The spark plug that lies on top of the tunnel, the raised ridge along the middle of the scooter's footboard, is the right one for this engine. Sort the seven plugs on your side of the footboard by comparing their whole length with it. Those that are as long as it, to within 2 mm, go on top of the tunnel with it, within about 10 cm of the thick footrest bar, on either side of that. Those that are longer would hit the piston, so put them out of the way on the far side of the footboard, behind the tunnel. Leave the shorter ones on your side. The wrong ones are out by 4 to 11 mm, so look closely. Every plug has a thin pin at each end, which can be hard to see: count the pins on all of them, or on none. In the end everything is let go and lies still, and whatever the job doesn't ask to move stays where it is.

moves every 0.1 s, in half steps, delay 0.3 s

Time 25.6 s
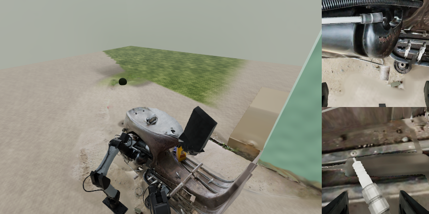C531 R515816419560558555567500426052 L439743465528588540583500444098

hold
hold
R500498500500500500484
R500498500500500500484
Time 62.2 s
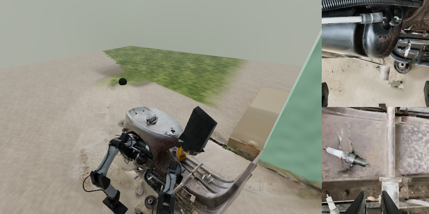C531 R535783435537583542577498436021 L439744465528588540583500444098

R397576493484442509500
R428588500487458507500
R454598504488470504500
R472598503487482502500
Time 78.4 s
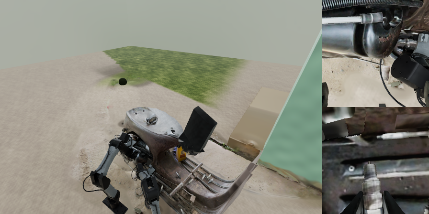C531 R478816461537578550574508433021 L439744465528588540583500444098

R499476506
R500452500
R497426500
R498420497507500503490
R494408502513502505490
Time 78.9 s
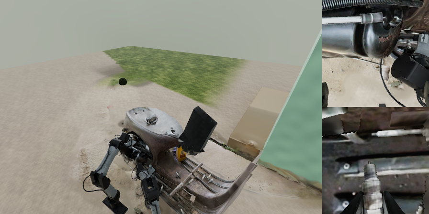C531 R479815459538580547574504433021 L439744465528588540583500444098

R491418511517502507490
R490436514516502506490
R492452513513502505490
R492456513512502503490
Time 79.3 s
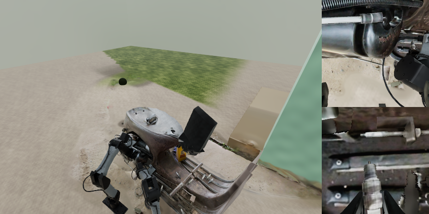C531 R480810457539581545574501433021 L439744465528588540583500444098

R493456515512502503490
R495456513512502503490
R495458511511502505490
R496468508510502503490
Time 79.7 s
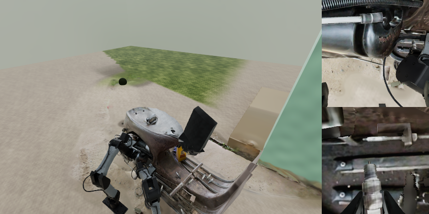C531 R480809457539580545574502433021 L439744465528588540583500444098

R498484504
hold
R500504500
hold
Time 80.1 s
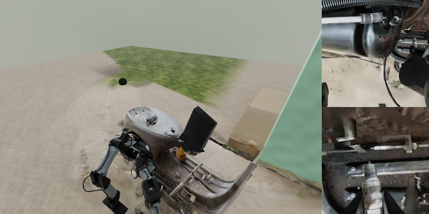C531 R479804459537579549574507433021 L439744465528588540583500444098

R500504500
R497504500
R497504500
R497504500
R500504500
R500504500
R500504500
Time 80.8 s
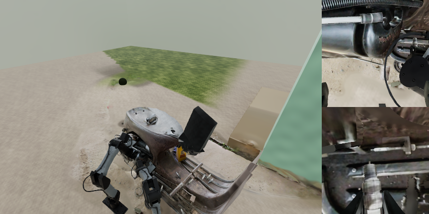C531 R479804459538578549574507433021 L439744465528588540583500444098

R512498489
R523492476
R557482452497498500490
R588472427
R617464419493496497490
R631464418492494496490
R633470424489490495490
R632476430487488495490
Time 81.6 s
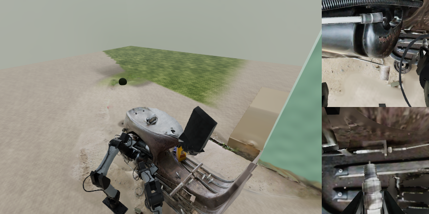C531 R490798450539577551572509432021 L439744465528588540583500444098

R633478442485486496490
R633480452486484498490
R632484464486482498490
R631488473486478498490
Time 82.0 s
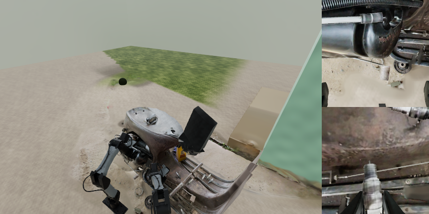C531 R514789441542576550571507430021 L439744465528588540583500444098

R628494482486476500490
R629490494488476501490
R628492504494476499490
R628512504493476500490
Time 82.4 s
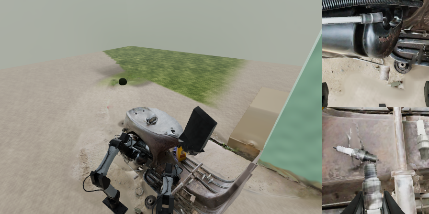C531 R540785435544578546571502429021 L439744465528588540583500444098

R613548496490478503490
R599562493494478505490
R556570496495478506490
R524576500496480505490
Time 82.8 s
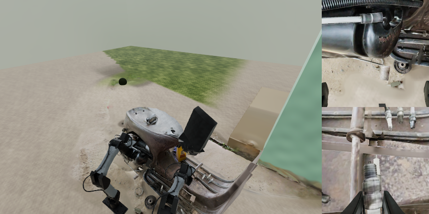C531 R564782433545577545572499430021 L439744465528588540583500444098

R497574500496482508490
R483582493491486511490
R480580490489488513490
R484568492493490510490
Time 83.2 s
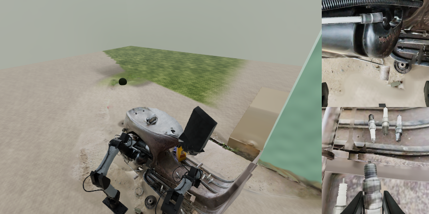C531 R574788434546574549575498433021 L439744465528588540583500444098

R485558489493492510490
R485550489493492510490
R485548489493492510490
R485546489493492510490
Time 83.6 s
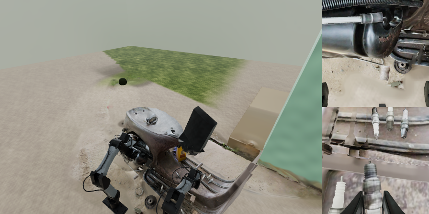C531 R574792434544575549575498434021 L439744465528588540583500444098

R485546489493492510490
R485548489493492510490
R489540491494494509490
R494522495497496507490
R499506498
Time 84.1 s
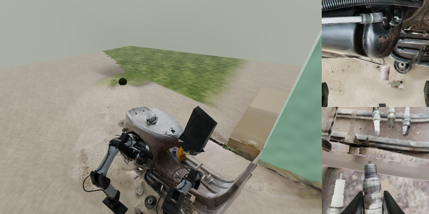C531 R573795433542577548577498436021 L439744465528588540583500444098

hold
hold
hold
hold
